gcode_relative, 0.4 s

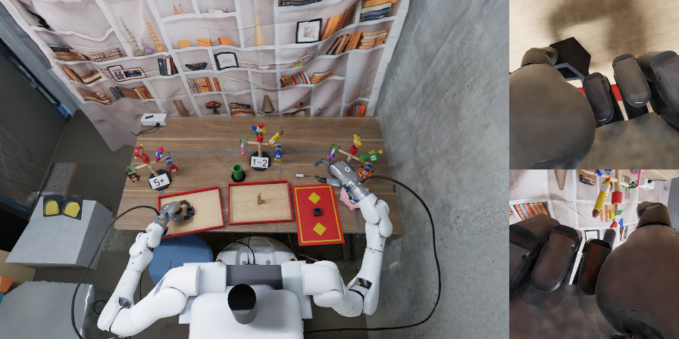R 461 -279 329, 40 65 -64, -85 1 -52, 38, tips -40 -141 234, -38 -188 234, -9 -140 134, 11 -142 126, 27 -153 114. L 394 335 25, 9 -49 -87, 95 31 -8, 35, tips -41 147 228, -41 192 229, -13 148 138, 9 151 137, 24 157 120. Camera -110 -33 1416, 47 2 -88, 0 -100 -2

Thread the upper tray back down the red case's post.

T1 G91 G1 X0.0 Y0.0 Z0.0 A0.0 B0.0 C0.0 S36.7
T1 M100 (thumb) 0.4 -0.9 -0.2
T2 G91 G1 X-0.5 Y-0.1 Z4.1 A0.0 B0.1 C0.2 S0.0
